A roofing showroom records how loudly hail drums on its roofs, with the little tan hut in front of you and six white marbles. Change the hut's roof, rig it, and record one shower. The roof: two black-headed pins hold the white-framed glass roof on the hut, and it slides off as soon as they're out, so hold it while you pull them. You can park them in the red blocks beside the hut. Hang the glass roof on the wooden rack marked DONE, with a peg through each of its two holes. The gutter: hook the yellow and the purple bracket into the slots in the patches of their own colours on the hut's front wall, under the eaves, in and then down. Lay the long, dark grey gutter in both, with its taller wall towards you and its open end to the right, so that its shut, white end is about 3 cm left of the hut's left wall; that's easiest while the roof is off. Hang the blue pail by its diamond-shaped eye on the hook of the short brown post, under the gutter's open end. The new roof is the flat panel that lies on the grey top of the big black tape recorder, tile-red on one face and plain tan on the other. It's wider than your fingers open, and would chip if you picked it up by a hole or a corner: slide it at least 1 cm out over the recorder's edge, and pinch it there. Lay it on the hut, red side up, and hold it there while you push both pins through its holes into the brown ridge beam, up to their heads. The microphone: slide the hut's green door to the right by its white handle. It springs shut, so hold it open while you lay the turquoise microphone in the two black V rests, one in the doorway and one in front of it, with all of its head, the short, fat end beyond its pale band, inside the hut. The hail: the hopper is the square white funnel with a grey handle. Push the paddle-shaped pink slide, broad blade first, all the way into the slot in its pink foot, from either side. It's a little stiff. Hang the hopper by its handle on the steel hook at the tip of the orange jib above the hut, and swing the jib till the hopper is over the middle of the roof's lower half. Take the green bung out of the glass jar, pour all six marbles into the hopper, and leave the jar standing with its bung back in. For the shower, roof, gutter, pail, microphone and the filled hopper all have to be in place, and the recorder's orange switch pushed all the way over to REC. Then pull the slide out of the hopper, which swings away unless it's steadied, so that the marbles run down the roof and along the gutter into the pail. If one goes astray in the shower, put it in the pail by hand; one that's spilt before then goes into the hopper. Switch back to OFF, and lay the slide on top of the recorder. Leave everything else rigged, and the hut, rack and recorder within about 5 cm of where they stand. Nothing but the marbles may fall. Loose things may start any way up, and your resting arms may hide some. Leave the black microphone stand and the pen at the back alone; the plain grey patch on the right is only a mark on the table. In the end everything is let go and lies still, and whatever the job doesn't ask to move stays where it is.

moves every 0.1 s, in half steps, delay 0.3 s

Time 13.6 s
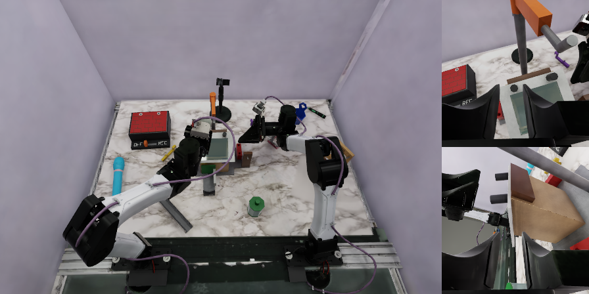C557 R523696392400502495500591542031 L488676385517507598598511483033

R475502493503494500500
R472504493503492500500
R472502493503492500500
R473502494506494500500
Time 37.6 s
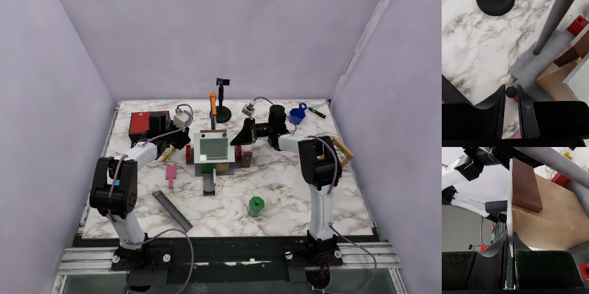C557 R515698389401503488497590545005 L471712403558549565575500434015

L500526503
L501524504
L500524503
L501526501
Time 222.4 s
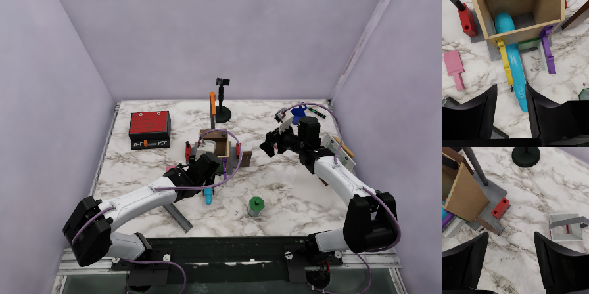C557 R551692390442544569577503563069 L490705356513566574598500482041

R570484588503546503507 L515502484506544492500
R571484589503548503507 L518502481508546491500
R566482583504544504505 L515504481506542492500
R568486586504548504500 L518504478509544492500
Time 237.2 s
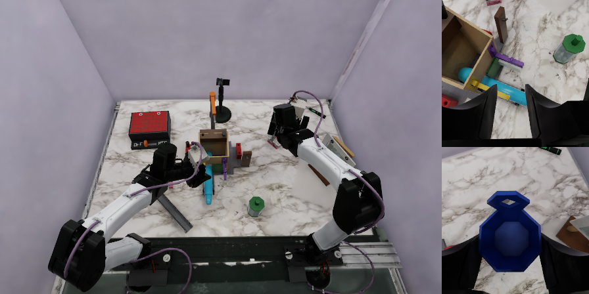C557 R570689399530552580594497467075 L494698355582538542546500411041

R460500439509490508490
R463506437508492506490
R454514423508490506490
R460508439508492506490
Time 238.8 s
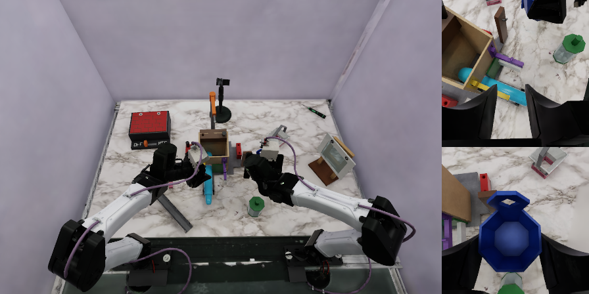C557 R542700364505551586600499494075 L494698355582538542546500411041

R458554495504484504490
R472554511504486504490
R479556516504486504490
R482552513501486504490
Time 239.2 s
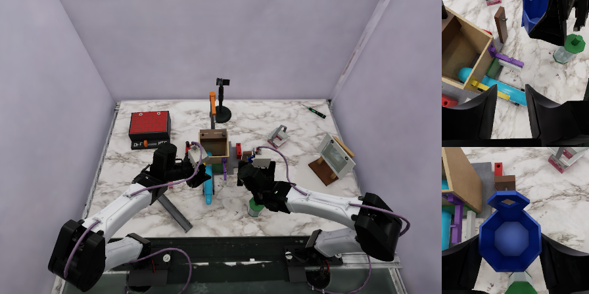C557 R535707360497549587600501502075 L494698355582538542546500411041

R489540512501490504490
R491528511500492503490
R498526507
R501528504497496500490
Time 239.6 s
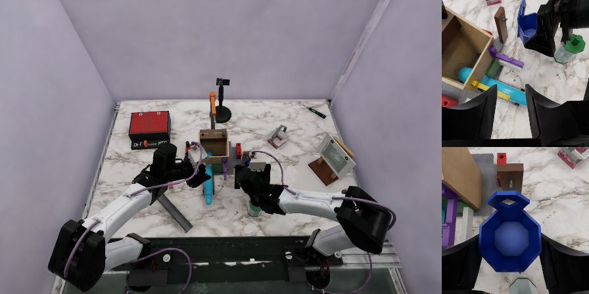C557 R533715362495549587600501505075 L494698355582538542546500411041

R503528500
R503528500496496498490
R504528499
R504524499496496498490
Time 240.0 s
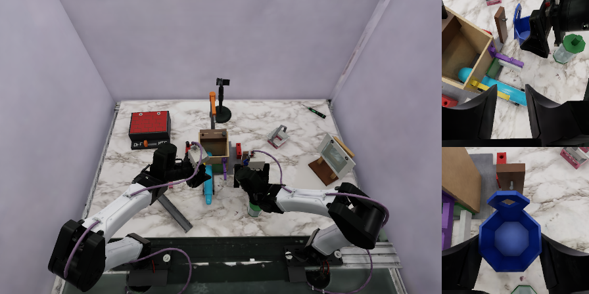C557 R533718364496549587600501505075 L494698355582538542546500411041

R503520497
R500516494
R500512494
R498510494499494501490
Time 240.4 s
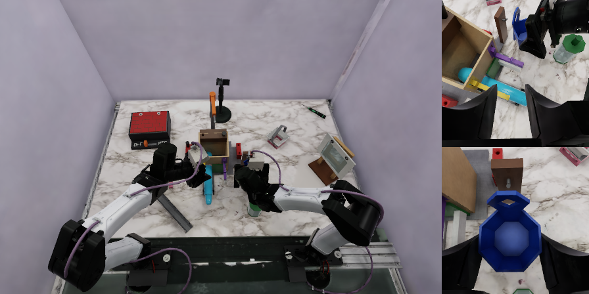C557 R534720365497550586600499504075 L494698355582538542546500411041

R498510494499494501490
R498510494499494501490
R498510494499494501490
R498508494499494501490
R500510494
R500508494
R502506496
R502506496
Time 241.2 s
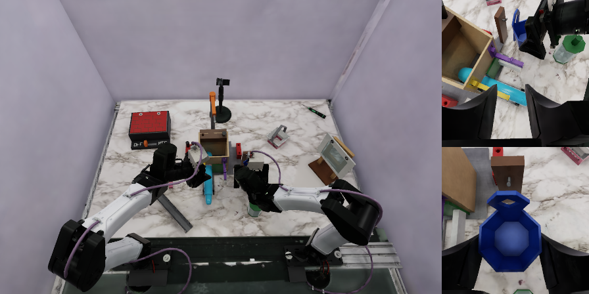C557 R533721365497551586600499504075 L494698355582538542546500411041

R502504496
R503506497
R503506497
R503506497
R504506496
R503506495
R503504497
R501502499
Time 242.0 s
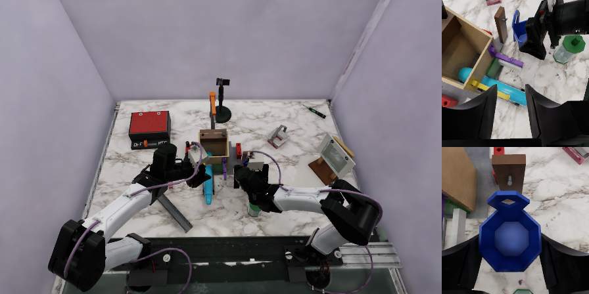C557 R533721365496551586600500505075 L494698355582538542546500411041

hold
R501502504
R501502510
R499504514
R497504518
R493500517
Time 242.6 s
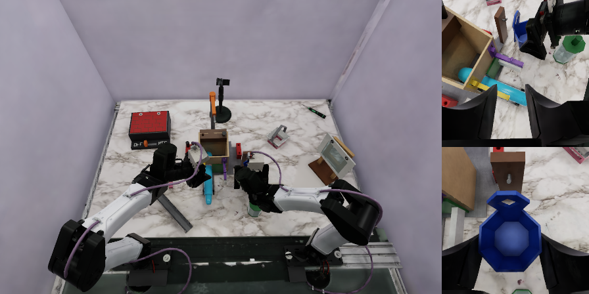C557 R534722365496551586600499505075 L494698355582538542546500411041

R492494515
R488488511
R487486509502498506490
R487486509
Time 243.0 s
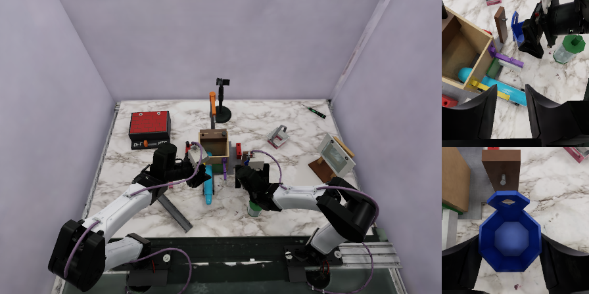C557 R535724367497553585600498505075 L494698355582538542546500411041

R487486509
R488486508
R488486508
R490486509
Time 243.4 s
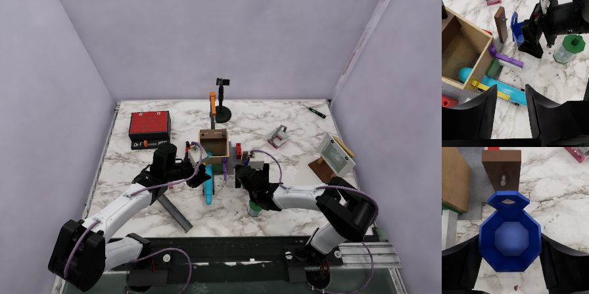C557 R535724367497553585600498505075 L494698355582538542546500411041

R490486509
R490486509
R488486508
R488486508
R488486508
R488486508
R488486508
R490488506
R494492505
R497496503
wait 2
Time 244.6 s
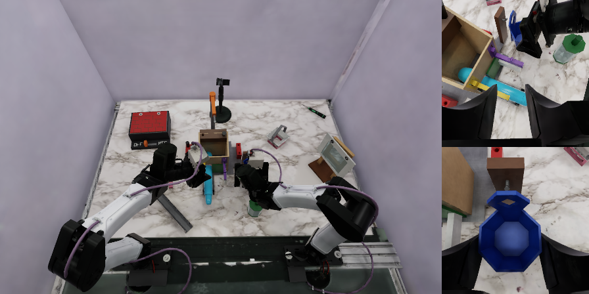C557 R534723368495552585600499506075 L494698355582538542546500411041

R500500506
R499500511
R499500517
R497500518
R497502518
R497502518
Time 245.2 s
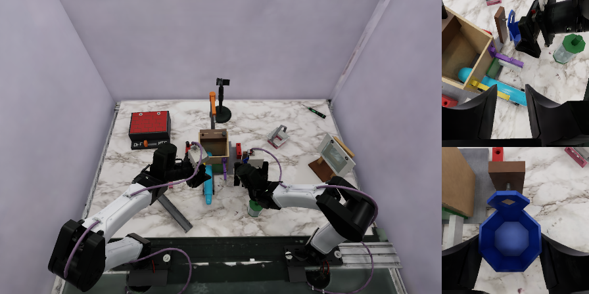C557 R534723369495552585600500506075 L494698355582538542546500411041

R499502517
R499502517
R496500511
R498500507
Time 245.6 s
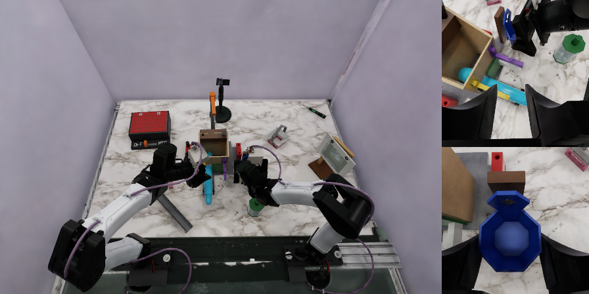C557 R533723372496552585600500505075 L494698355582538542546500411041

hold
hold
hold
R500506500499500499490
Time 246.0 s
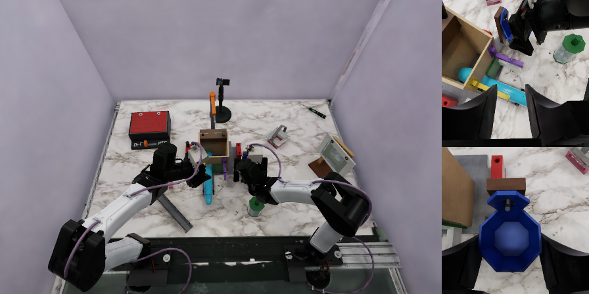C557 R533723373495552585600500505075 L494698355582538542546500411041

R500510500497500497490
R501516499496500496490
R503518497496500496490
R504520496496500496490
R504520496496500496490
R503514497
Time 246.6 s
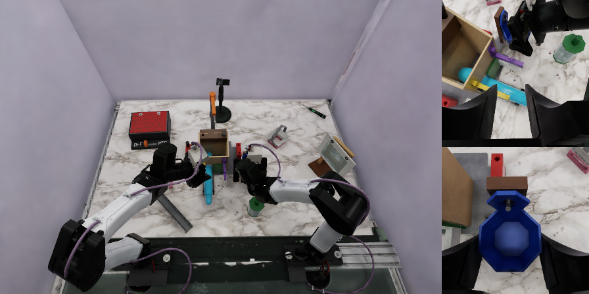C557 R533724373496553585600499506075 L494698355582538542546500411041

R503510497
R501504499
hold
R501504499
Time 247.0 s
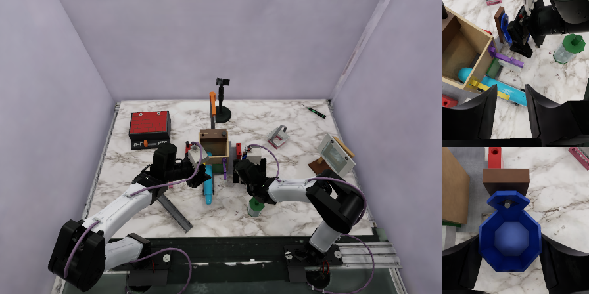C557 R533727373497554584600497506075 L494698355582538542546500411041

R501504499
R501504499
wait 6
R501500499499500499514 L477514483497504505500
R500500497499500499513 L454528469492506509500
R500500497499500499512 L450530464491508511500
R502500496 L431526465492506509500
R502498496 L424518468497506508500
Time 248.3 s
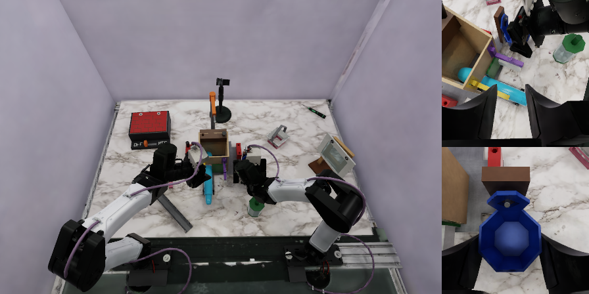C557 R534727373497554584600497506080 L493698354582539542545500411041

R500498494 L424518471497504508500
R507492483497502497500 L422508475501504507500
R513484470496502493500 L425500478502506506500
R519480464495504491500 L424494484504504504500
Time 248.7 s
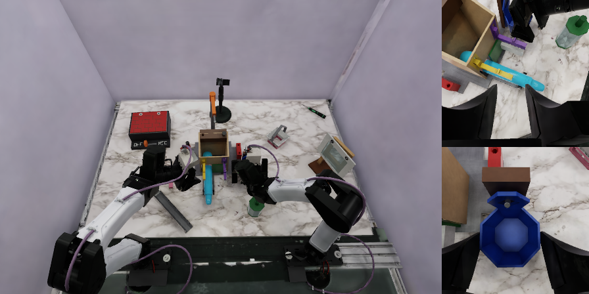C557 R533727373497554584600497506087 L483701352580543542546501411041

R520468456495506491500 L423492485502504506500
R519462452495506491500 L424490487504504504500
R519466452495506491500 L427488490504504504500
R517452447496504493495 L426494488503504503500
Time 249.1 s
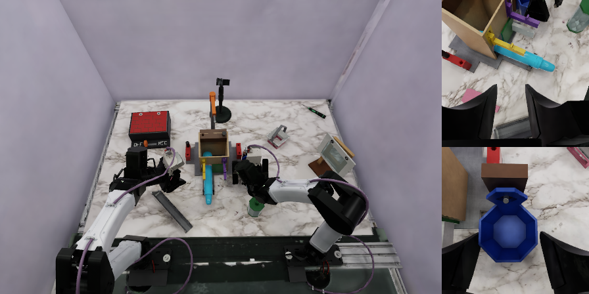C557 R534726371497555583600496506087 L469702351576546545550503413041

R518440444499504493495 L427496487501504504500
R518434444499502493500 L430492487503504503500
R508426445502500496492 L431488489503502503500
R501428443503498495492 L431486489504502502500
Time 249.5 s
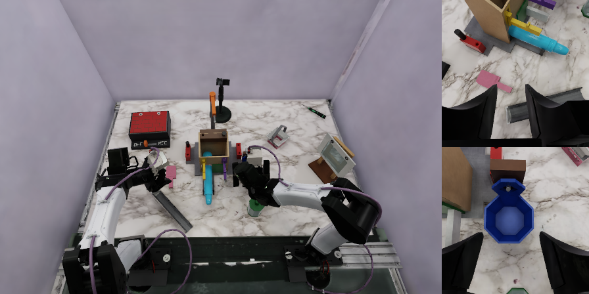C557 R534719365497557582600494508083 L453702352572549550554507416041

R497432442504498496494 L431486491503500500500
R484438442506496498491 L439486498504498499500
R478440448507494499491 L450484504504498499500
R468442451508492501494 L455482510506496498500
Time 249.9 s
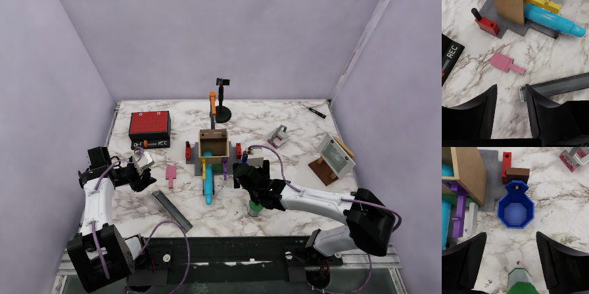C557 R531708359493554584599496511075 L441702353567551553557511418041

R481460463506496500500 L471480507504498496500
R474468467507496502491 L489482502503498495500
R464474468507494502491 L504484496502502493500
R443474462508490503493 L509484495501502492500
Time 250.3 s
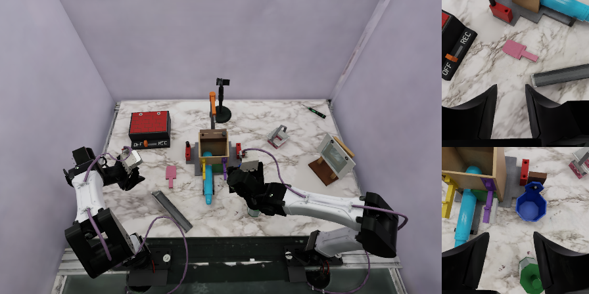C557 R523699352485551585598498519067 L431702355563552557559514421041

R448480468507492502500 L510484494501502492500
R444488472507492502492 L509484495501502492500
R438488475510490505492 L509484495501500492500
R424482471512486508494 L509484495499500490500
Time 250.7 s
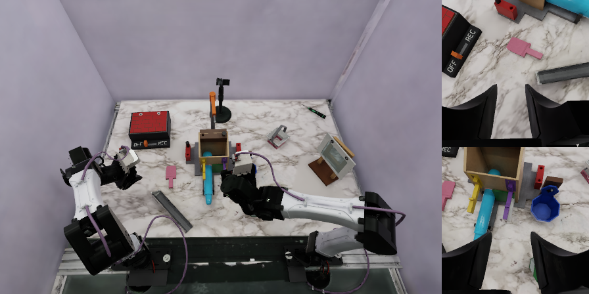C557 R515694347477548585597500526058 L429702355563552558560515421041

R436482476511488506500 L509484495499500490500
R435486478511488506492 L509484495499500490500
R431490476511486506492 L509484495499500490500
R418494471512482505494 L509484495499500490500
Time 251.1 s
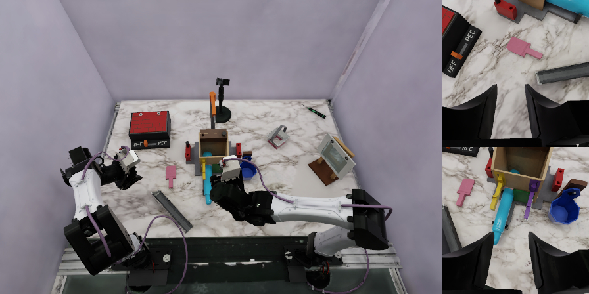C557 R505694343470545584594501533051 L429702355563552558559516421041

R438496475511486504500 L507486496501500492500
R436498476510486505492 L506490498500500494500
R431500476508484506492 L503494497
R413504470509480508494 L503496497
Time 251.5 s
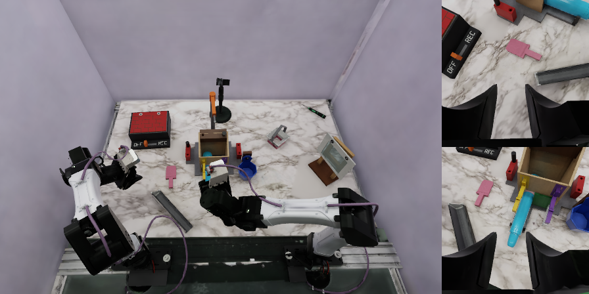C557 R494694340462541583591502541044 L430701355564551558560514421041

R432506472507482505500
R430510469507480505492
R425510470508478506492
R413512468508476506495
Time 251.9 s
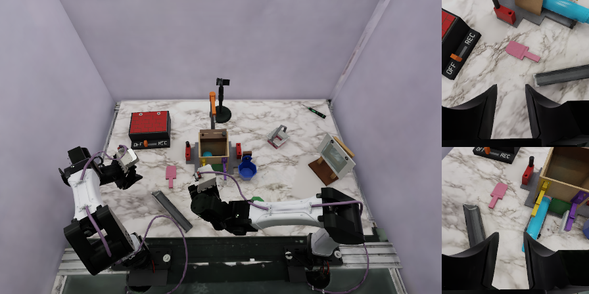C557 R484696338455537582588503547036 L430700355564550558560514421041

R406524466508474506500
R404528464508472506500
R409524466508472509500
R411530466509472508500
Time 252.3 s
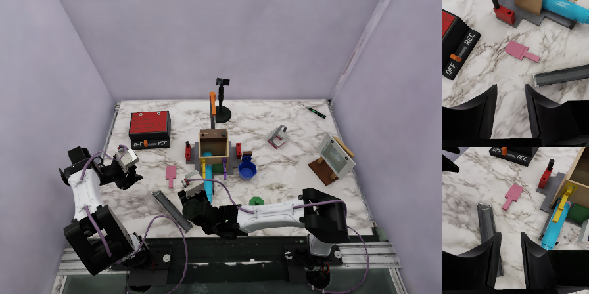C557 R474700335448533579584502554029 L430700355565550558560513421041

R418530468508474509500
R427528469508476509500
R442518471507478507500
R460514476505484506500
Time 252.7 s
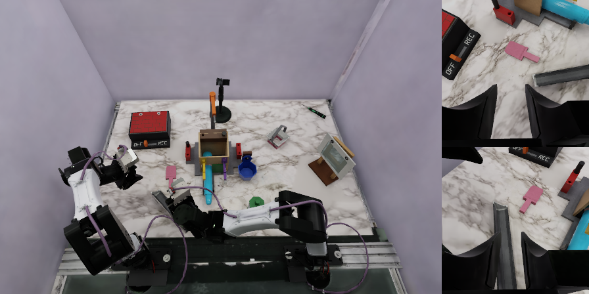C557 R462707333440530574578501563029 L430700355565550558560513421041

R472512480504488504500
R480514483503490503500
R485518484500492500500
R488518484500492500500
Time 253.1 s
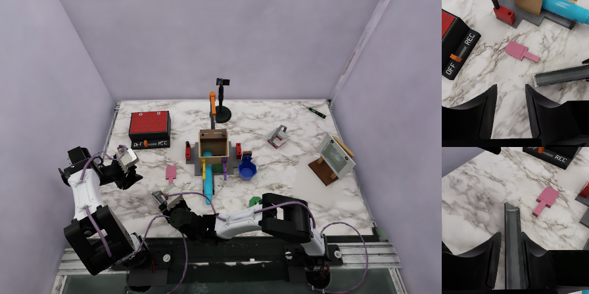C557 R455713332435527571573500568029 L430700355565550558560513421041

R490518485499494499500
R491520487499494499500
R492524488500494497500
R494520490
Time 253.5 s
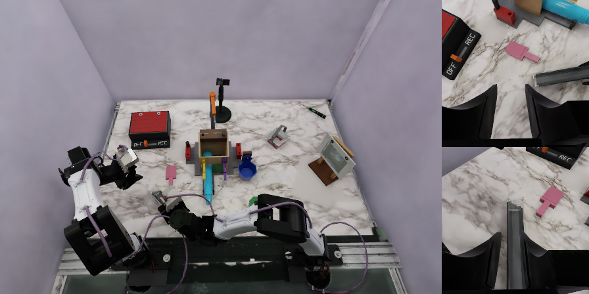C557 R454715332433527570572500569029 L430700355565550558560514421041

R494512490
R496506490
R496504490
R496504490
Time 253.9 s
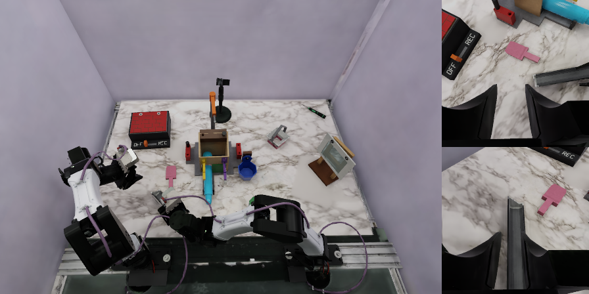C557 R453718331433527569572499570029 L430700355565550558560514421041

R499506490
R499506490
R499506490
R498506489
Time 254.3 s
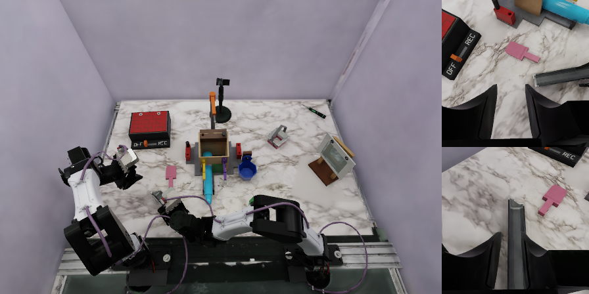C557 R453718331433527569571499570029 L430700355565550558560514421041

R498506489
R499506490
R499506490
R499506490
R499506490
R499506490
R501506492
R501506492
R501506492
R502506493
R500506494
R502506493
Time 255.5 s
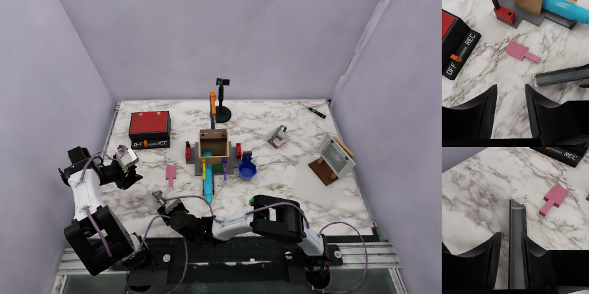C557 R453718331432527568571499571029 L430700355565550558560514421041

R502506493
R502506493
R502506493
R502506493
R500506494
R502506496
R503506500
R503506500
R503506500
R501522499
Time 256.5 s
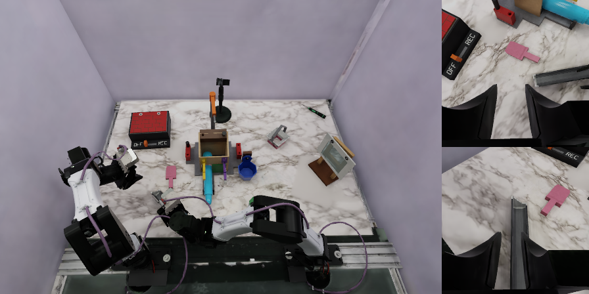C557 R452718330431527568570499571029 L430700355565550558560514421041

R501534499
R501542499
R503534497
R503526497
R501518499
R501520499
R503524500
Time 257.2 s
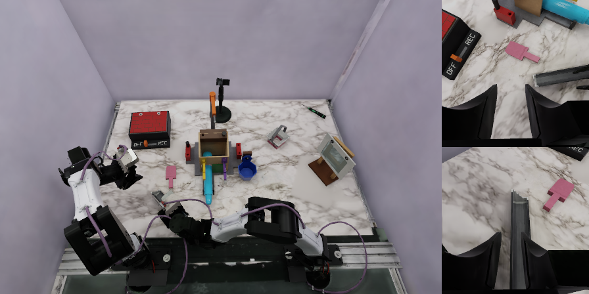C557 R452723330432528568570499571029 L430700355565550558560514421041

R504526499
R504524499
R504520499
R506514500
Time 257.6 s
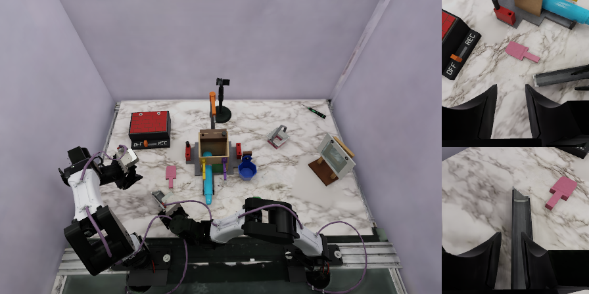C557 R452725330431527568570499571029 L430700355565550558560514421041

R506510500
R506506500
R506508500
R506508500
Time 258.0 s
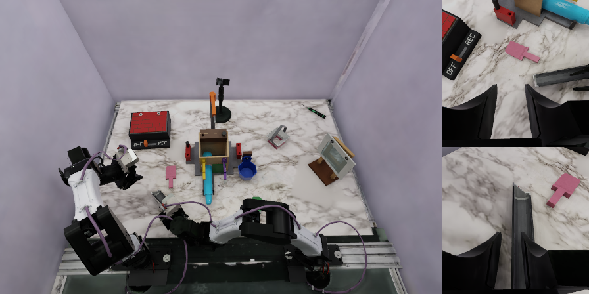C557 R452727330431527568570499571029 L430700355565550558560514421041

R507508499
R507508499
R506508500
R506508500
R506508500
R506508500
R506508500
R506508500
R506508500
R503504500
hold
R503504500
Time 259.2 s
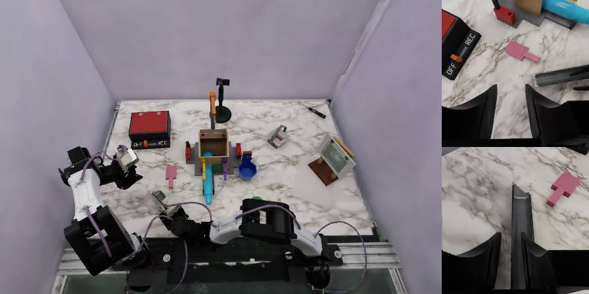C557 R452728330431527568570499571029 L430700355565550558560514421041

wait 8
R501502501499502499471
R501502501499502499471
R503504500499502499482
R501504499
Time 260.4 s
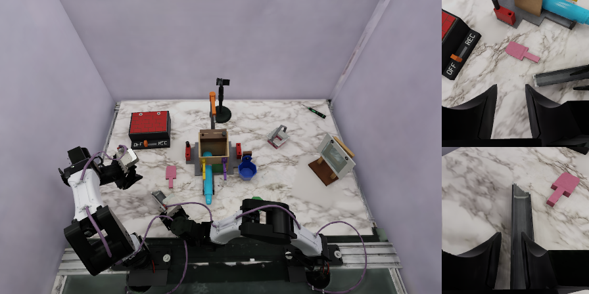C557 R452728330431527568570499571024 L430700355565550558560514421041

hold
hold
hold
hold
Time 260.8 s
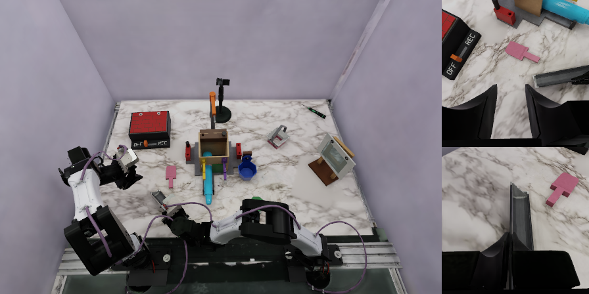C557 R452728330432526568570499571003 L430700355565550558560514421041

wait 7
R500472500
R499444501
R499438501
R493412498500498500498
R482386497501496507498
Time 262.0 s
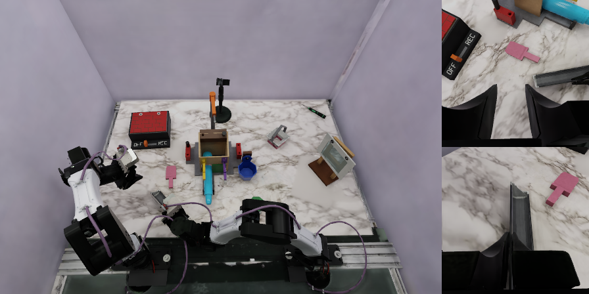C557 R452727330432527568571499571003 L430700355565550558560514421041

R477382499502494514498
R486370499500480518498
R496362501499466520498
R516358512499456523498
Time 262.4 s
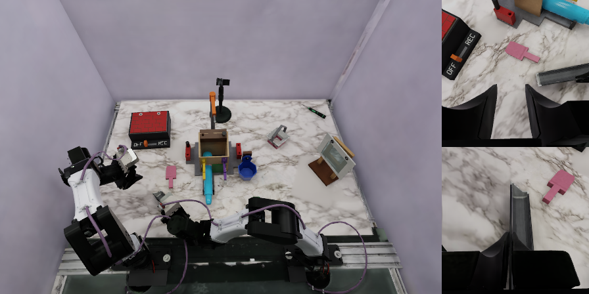C557 R454725329434534567570494571003 L430700355565550558560514421041

R535360528500452524498
R537376536500458524498
R539388535501458523498
R541396528503454524498
